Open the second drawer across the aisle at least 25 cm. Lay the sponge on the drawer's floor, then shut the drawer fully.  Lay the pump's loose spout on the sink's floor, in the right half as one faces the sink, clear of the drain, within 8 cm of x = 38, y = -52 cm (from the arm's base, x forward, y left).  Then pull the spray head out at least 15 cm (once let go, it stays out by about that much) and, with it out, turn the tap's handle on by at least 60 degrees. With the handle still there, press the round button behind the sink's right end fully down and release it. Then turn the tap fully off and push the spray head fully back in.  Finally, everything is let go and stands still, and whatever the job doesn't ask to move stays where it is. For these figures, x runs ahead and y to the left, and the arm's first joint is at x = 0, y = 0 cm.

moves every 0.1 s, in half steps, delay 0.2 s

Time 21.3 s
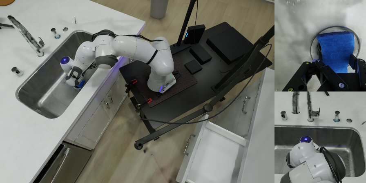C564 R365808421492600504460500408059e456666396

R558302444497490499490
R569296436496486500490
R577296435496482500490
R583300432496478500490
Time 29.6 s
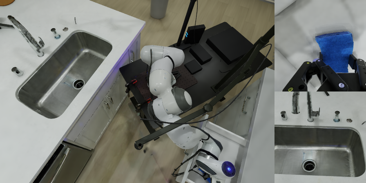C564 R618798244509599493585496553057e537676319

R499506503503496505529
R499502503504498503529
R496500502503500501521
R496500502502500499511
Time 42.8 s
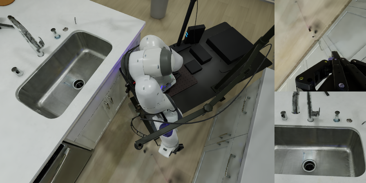C564 R554774276525594479596478514000e510627350

R290480664538556533500e549418609
R295476670535558532500
R306468674532560531514
R314464678530562530505
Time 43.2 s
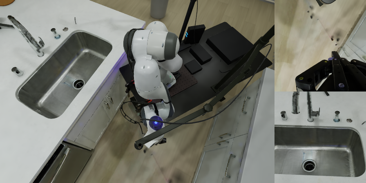C564 R523770291505599487599493486000e514616364

R322460681527562529505
R329458685524562528500
R335458689520564528505
R338456691520564528500
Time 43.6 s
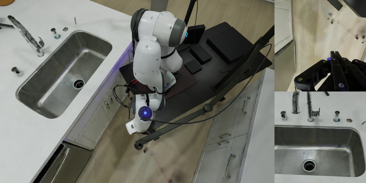C564 R495762308488599495590509456008e520609377

R344456698517566527505
R346456699517566527500
R354456702515566528500
R360458705515566528500
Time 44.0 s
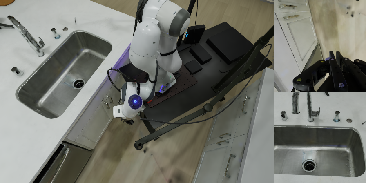C564 R472754325474597502572521434012e524605388

R369458710514566529505
R376460711511566528505
R384460714509564529506
R389460714508564527500
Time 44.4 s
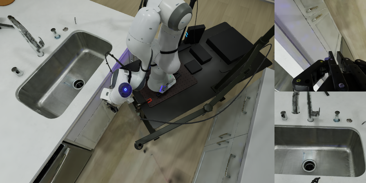C564 R449744347460591512543530415016e529604397

R396462715508564527505
R400464715507564528500
R409466715506562526507
R416470715504562527500
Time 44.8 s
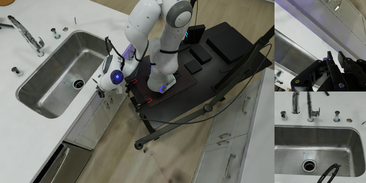C564 R430735371450584523509532406022e533604402

R424470718502560528506
R428472718502560528500
R436476720499558527505
R439480721499558527500
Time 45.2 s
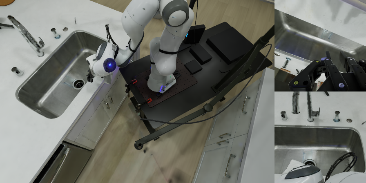C564 R414725397444575534476525406029e533604404

R441486722497558526505
R443490722497556526500
R447498706495552522505
R452504693496548520500
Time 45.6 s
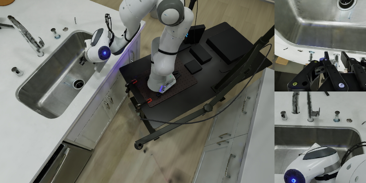C564 R403714424440565546448512416034e531604406

R465516656497538512500
R476526627499528507500
R492538590502518499500
R502544565503512492500
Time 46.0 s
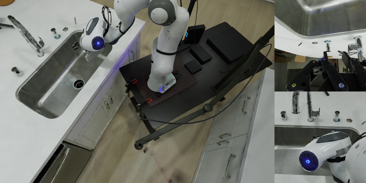C564 R395707447441559556430498429038e525605407

R511548552506508488500
R517546545505506487500
R519546544505506487500
R521546543505506487500
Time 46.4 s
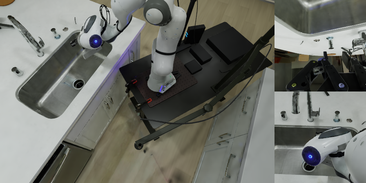C564 R392706451441557557427495431038e522605408

R519542540506506488500
R511528528505502491500
R504512514504500494500
R500498504
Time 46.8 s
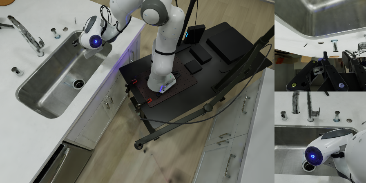C564 R394712455445559559425497434038e519606408

R499492498
R500492496
R503494496
R504496498
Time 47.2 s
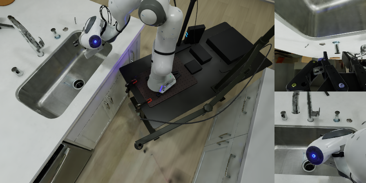C564 R394713457446559560426500433038e518606408

R504496500
R504496500
R504496500
R504496498
R504498498
R505500497
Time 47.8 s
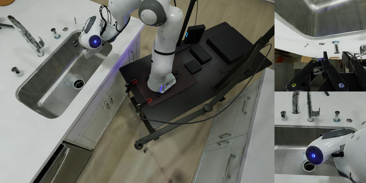C564 R394712456446559560426500433038e518606408

R505502497
R506502499
R506502499
R504502500
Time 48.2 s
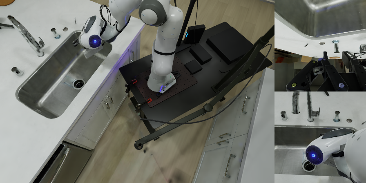C564 R394712456446559560426500433038e518606408

hold
hold
hold
hold
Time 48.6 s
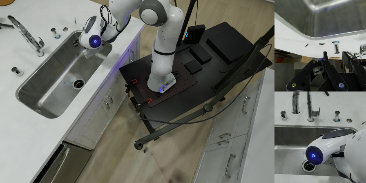C564 R394712456446559560426500433038e518606408

R490504529502506495500
R478510557499512489500
R458518599499520478500
R437526634498524472500
R420536657498526468500
R407546668498526468500
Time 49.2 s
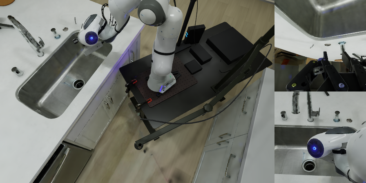C564 R395712464455563563421504439038e515607409

R400552671498524472500
R395556671496522478500
R396556669495520485500
R397556666495516489500
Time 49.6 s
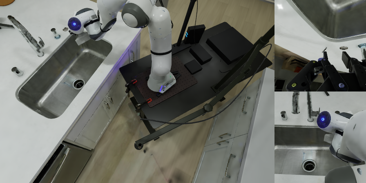C564 R387716490478573565413516453038e498615413

R398556663492514497500
R400556662490512502500
R402558663488510508500
R404558663488508512500
